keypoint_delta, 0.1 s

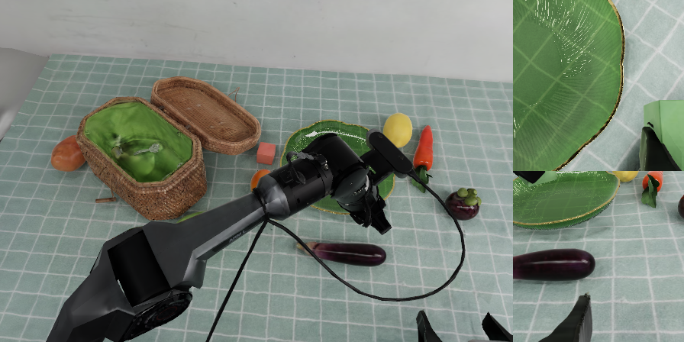R 299 622 152, -1 38 93, 100 9 -3, 99. L 183 597 342, 39 88 26, 51 2 -86, 28. Camera 739, 0 82 57, 100 0 0

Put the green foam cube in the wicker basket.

R500500500 L466488513475505522503506473
